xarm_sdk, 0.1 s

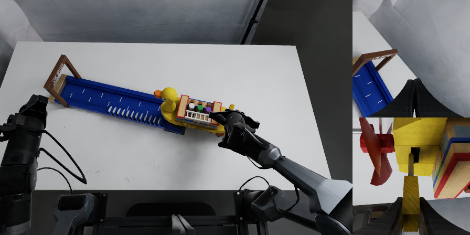R 298 -214 152, 64 -15 -75, 24 97 1, 14. L 246 349 356, 93 22 -31, 37 -65 67, 0. Camera -6 2 851, 38 -2 -92, -1 -100 2
right.set_servo_cartesian([297.7, -214.3, 152.0, 179.3, 41.3, 165.6])
right.set_gripper_position(117)
left.set_servo_cartesian([245.9, 348.6, 355.6, 114.7, -42.7, 85.8])
left.set_gripper_position(0)

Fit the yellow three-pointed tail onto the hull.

right.set_servo_cartesian([294.9, -212.6, 132.2, 179.4, 39.7, 166.1])
right.set_gripper_position(0)
left.set_servo_cartesian([245.8, 348.7, 355.7, 114.7, -42.8, 85.8])
left.set_gripper_position(1)
